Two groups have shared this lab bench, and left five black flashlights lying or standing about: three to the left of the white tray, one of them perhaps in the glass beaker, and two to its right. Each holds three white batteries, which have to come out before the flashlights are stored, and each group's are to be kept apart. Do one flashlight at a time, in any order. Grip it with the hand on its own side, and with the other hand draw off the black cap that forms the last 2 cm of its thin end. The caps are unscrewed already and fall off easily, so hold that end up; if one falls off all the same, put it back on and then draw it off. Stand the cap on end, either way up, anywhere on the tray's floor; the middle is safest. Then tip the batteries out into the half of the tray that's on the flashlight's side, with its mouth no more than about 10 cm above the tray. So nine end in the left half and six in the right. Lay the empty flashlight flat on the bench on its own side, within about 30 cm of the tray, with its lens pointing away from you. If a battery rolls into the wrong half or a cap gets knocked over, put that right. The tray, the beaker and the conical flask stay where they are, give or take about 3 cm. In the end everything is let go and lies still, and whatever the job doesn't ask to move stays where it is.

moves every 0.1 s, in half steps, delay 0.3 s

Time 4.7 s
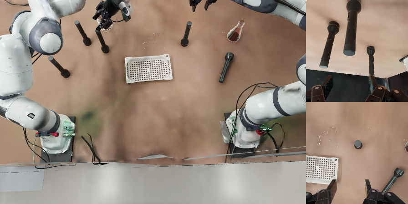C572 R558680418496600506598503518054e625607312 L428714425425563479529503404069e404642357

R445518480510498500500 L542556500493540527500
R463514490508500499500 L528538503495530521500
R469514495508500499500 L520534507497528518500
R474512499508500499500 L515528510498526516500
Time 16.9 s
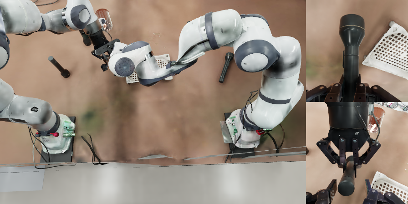C572 R451722376468578553584498554054e584630339 L445736382527585456585501553022e379610325

R498498496500500503460
R502494494500500500460
R512476484500500500470
R521460474500500500472
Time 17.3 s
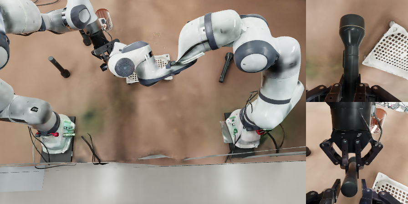C572 R450722376466578553584500554035e584630338 L445736382527585456585501553022e379610325

R541464470490508493472
R563472467482516487472
R585496475476520483490 L502506514509506504490
R600520484474520479490 L502514524519510508490
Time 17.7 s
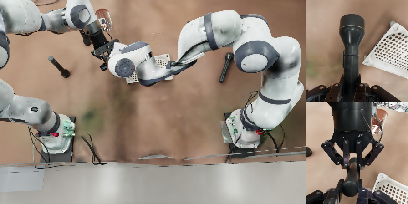C572 R450720375466578553584501553028e585630338 L445736382527585455585501553022e379610325

R608542497472520477490 L504522535527518514490
R611554503471518479490 L508526537530522517490
R608558504472518480490 L512530541533522519490
R605558501474518481490 L514532542534520517490
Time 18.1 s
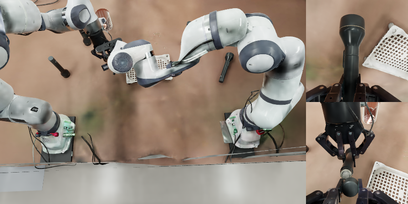C572 R456721372474585546589503545028e587628337 L445736384525587458586500551022e380610324

R600556498473516483490 L515534545534520517490
R598556494473516483490 L513534544534520514490
R595558494472514485490 L513536544534520514490
R591560494472514487490 L512536541535520513490
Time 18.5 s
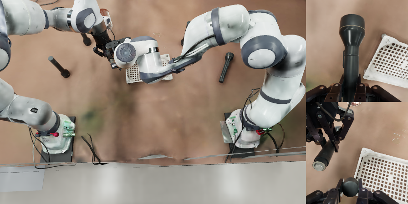C572 R467730375484592537594502535028e589627340 L445739389513595471592499540022e381611324

R586562493471514489490 L512536538536520511490
R580564491470514491490 L513536537536520511490
R573566491469512492490 L513534534536518508490
R569566490470512493490 L511532533534518507490
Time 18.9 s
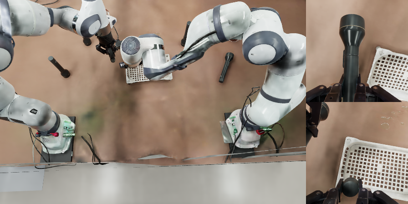C572 R480741377493596526597500524028e592628344 L446743397503599488596500527022e383611326

R551548487476508495490 L509524521525512503490
R546542484478506496490 L508520516520510502490
R540536482480506498490 L508518513519508501490
R538534481480504498490 L508516513519508501490
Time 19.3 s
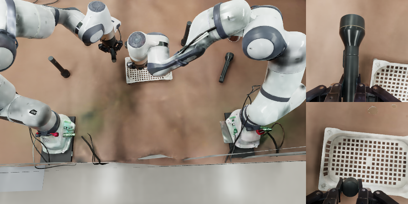C572 R488750379498599516598500517028e594629348 L447747402499600502598501518022e384612327

R534528483482504497490 L510516507514506500490
R532524483484502498490 L510514503513504499490
R527518483486502500490 L510512503511502498490
R526514481487502501490 L509512501508502499490
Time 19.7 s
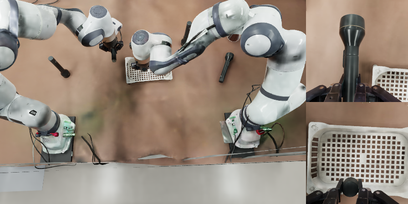C572 R492756380499600510599499513028e594631351 L447748405497599510599501513022e384612328

R524514483487502501490 L510512500508502499490
R524512483488500499490 L510512500508502499490
R524512483488500499490 L511512498510502497490
R522510484488500499490 L511510498507502497490
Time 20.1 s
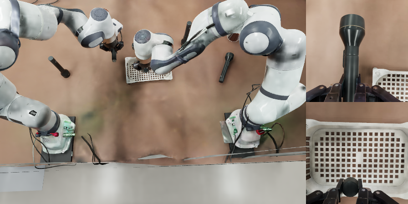C572 R494760380500600506599500511028e595633353 L447749407497599514599502512022e385613329

R519506484488500499490 L511510495507502497490
R516502484490500500490 L511508495
R516498484493498500490 L512508494
R513496485493498500490 L510508493
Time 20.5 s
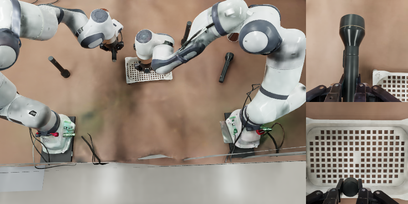C572 R496762380500600504600500509028e595633354 L447750408497599516599502510022e385613329

R514494483493498500490 L509508491
R514494483493498500490 L505506494
R514494488496498499490 L501502498
R511494491
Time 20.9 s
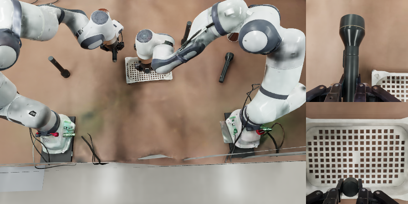C572 R496763379500600503600500509028e595634355 L448750407497598518600501510022e385613329

R509492494
R505492496
R506492499
R504492501
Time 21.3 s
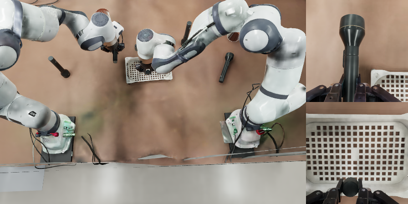C572 R497763378500600500600500510028e596633355 L448751407498598518600500510022e385613329

R502496501
hold
hold
hold
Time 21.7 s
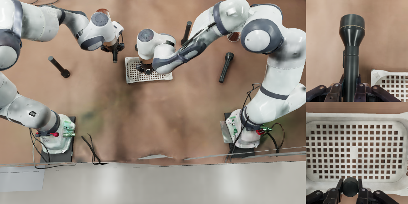C572 R498762377500600500600500510028e596633355 L448751407498598518600500510022e385613329

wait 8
R493524503
R488548503
R486566502
R482576502
R480568503
R479556505
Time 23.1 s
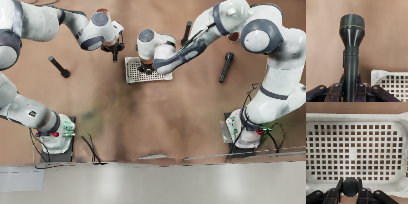C572 R498764378500600500600500510028e596633355 L448751407498598518600500510022e385613329

R480536508
R481520509
R483510510
R484506508
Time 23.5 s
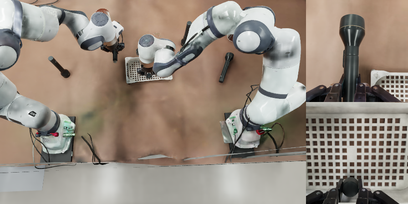C572 R498774377501600498600500510028e593638357 L448751407498598519600500510022e385613329

R486508509503500500514
R488510506503500500511
R493486503500500500511
R499462502
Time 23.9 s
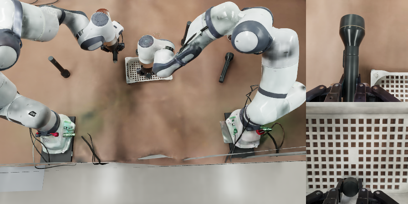C572 R497774378500600499600500510028e592639358 L448751407498598519600500510022e385613329

R513432502501500498507
R530408499500500497507
R548392498498500496505
R552412496
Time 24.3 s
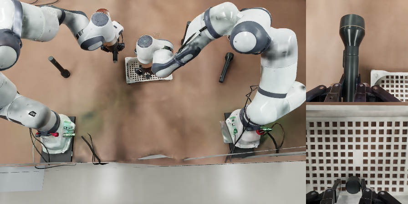C572 R495773379499600500600501510040e592639358 L448751407498598519600500510022e385613329

R560412496492504494522
R558412495485510494522
R552422493483510493519
R550414499482514494509
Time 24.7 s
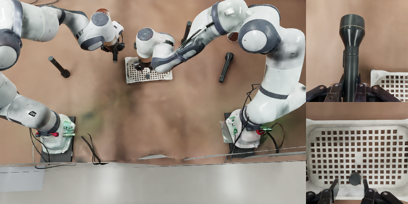C572 R495761380498600501600502508048e596633355 L448751407498598519600500510022e385613329

R549408501478516496500
R549400503475518497500
R542416503480512498500
R544416504480514498500 L519502501503500500490
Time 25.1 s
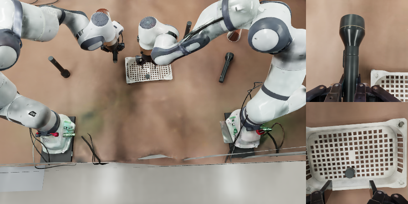C572 R499751382499600494600501499068e601628353 L448751407498598519600500510022e385613329

R545414503476516500500 L538504502507500500490
R545414503476518500500 L549506503509500501490
R550410509474518501500 L573514505513498499490
R552408513473520503500 L590526508514496500490
